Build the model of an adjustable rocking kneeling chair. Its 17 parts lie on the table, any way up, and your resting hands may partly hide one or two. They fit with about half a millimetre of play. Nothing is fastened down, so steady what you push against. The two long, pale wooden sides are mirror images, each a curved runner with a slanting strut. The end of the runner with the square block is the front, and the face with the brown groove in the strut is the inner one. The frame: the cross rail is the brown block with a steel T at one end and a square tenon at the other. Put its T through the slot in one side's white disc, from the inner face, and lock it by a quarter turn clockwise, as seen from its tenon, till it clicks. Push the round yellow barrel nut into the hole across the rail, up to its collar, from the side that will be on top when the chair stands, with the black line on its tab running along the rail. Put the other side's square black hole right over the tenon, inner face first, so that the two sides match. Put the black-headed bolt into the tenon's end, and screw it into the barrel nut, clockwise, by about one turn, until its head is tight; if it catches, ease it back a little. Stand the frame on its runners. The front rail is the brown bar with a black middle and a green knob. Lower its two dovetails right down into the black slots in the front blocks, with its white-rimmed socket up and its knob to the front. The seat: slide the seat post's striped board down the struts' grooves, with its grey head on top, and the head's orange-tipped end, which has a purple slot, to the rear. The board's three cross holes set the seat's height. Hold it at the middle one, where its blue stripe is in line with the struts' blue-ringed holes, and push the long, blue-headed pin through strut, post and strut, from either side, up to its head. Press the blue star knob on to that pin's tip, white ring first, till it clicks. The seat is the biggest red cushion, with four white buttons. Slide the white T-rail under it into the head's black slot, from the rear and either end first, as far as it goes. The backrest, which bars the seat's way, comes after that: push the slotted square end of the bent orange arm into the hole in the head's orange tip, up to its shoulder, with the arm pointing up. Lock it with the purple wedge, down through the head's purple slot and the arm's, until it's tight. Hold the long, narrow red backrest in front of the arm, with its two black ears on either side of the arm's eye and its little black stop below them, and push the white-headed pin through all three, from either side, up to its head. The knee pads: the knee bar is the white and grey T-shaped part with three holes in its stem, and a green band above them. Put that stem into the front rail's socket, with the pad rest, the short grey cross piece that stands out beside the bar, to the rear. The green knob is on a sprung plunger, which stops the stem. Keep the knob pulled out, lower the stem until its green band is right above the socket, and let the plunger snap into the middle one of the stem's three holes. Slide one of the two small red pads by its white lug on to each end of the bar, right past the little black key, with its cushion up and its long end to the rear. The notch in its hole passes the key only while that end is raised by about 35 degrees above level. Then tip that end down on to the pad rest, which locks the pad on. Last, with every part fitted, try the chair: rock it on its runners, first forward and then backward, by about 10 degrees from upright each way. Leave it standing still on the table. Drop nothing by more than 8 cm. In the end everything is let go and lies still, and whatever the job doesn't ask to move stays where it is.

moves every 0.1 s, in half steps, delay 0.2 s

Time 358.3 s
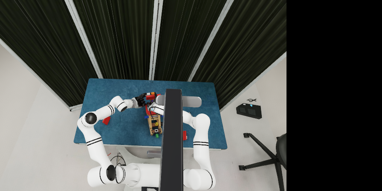C561 R525753382511507599501600493064e575691312 L509754388577491563495598520017e436680311

R510500502
R510502502
R510502502
R510502502
R510502502
R507500478
R506498452
R501496436 L500500500500500500534
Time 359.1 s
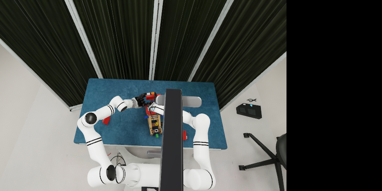C561 R525753381512507599500600493064e575691312 L509754388577491563495598520017e436680311

R501494436 L500500500500500500534
R507496436502496496472 L500500500500500500521
R515496437502494494472 L498502500500500500506
R546504460499486486488 L498502500
R569510481497478482500 L500500502
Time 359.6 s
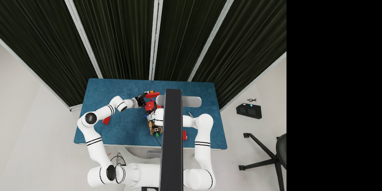C561 R524753363510507599502600493041e579689311 L509754388577491563495598520037e436681311

R562508495499488486500
R560510497499488486500 L478500495
R566512495497478484500 L457502486
R568512499497486486500 L455500490
R566512497497488486500 L457498486
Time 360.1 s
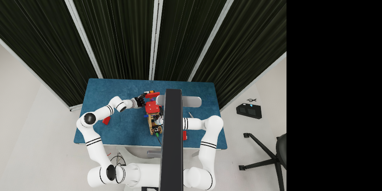C561 R537755359490509599517598493041e591688308 L505755386578491562495598520037e433680310

R570514495497480482500 L451498476
R568512497497486484500 L455502480
R566512497497486486500 L463504470500500496500
R570514495497480482500 L468508453500502492500
R568512497497488484500 L468512459
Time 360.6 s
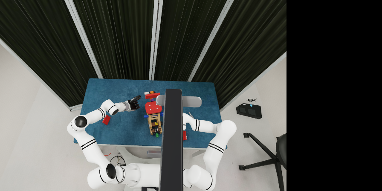C561 R552759358473514595532595495041e605687301 L495755379578490562498598520037e423680304

R560512497497488488500 L488512457502504490500
R558514495497484486500 L507516444501508482500
R570516495497486484500 L511524433499508478500
R566522495497484484500 L515522435499508478500
R568526495497484484500 L515524437499508478500
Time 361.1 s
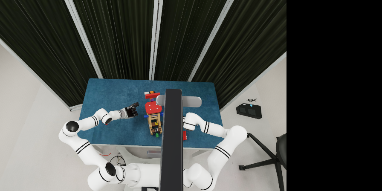C561 R564762356461520590543590499041e613686294 L494759366579481558509598519037e414684298

R568530495497484486500 L517524437499508478500
R548518498500492490500 L508516460497502484500
R550524498500494490500 L508522460495502488500
R554534495497484486500 L514528449500504490500
R570546493495484484500 L515538435496506490500
